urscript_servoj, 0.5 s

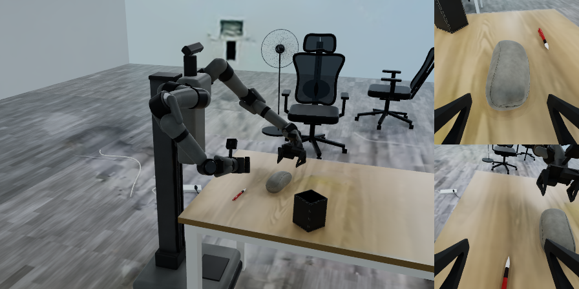R joints 2 104 -37 -123 35 -48 -41, 308 -175 140, 8 94 -32, 99 -4 13, 88. L joints -34 36 -49 -70 28 -21 -73, 490 41 81, -21 -90 -39, -97 22 1, 89. Torso joints 602. Base. Camera 704 -1771 830, -28 90 -34, 96 29 0
servoj([0.0275, 1.8109, -0.6511, -2.1489, 0.6088, -0.8396, -0.7142]) # right
rq_move(6) # right
servoj([-0.5970, 0.6199, -0.8504, -1.2210, 0.4908, -0.3600, -1.2675]) # left
rq_move(4) # left
set_torso([0.602])
set_base([0.000, 0.000, 0.0000])

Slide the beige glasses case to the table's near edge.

servoj([0.0275, 1.8109, -0.6530, -2.1486, 0.6050, -0.8429, -0.7142]) # right
rq_move(0) # right
servoj([-0.5764, 0.5615, -0.8243, -1.1475, 0.4345, -0.4058, -1.2990]) # left
rq_move(1) # left
